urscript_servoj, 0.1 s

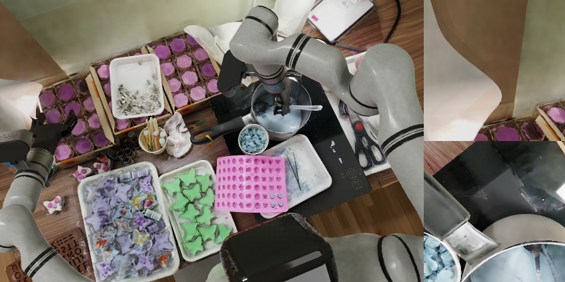R joints 75 97 -130 -41 -110 -101 160, 346 -222 124, -20 -28 -94, 81 -59 0, 9. L joints -20 -117 52 72 131 58 -132, 523 309 136, 78 -24 -58, -28 -96 3, 66. Camera 133 59 1008, 22 -9 -97, -37 -93 0
servoj([1.3170, 1.6891, -2.2616, -0.7165, -1.9252, -1.7604, 2.7953]) # right
rq_move(220) # right
servoj([-0.3557, -2.0371, 0.9112, 1.2642, 2.2789, 1.0116, -2.3065]) # left
rq_move(0) # left

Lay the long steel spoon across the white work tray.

servoj([1.3228, 1.6879, -2.2595, -0.7181, -1.9232, -1.7655, 2.7985]) # right
rq_move(255) # right
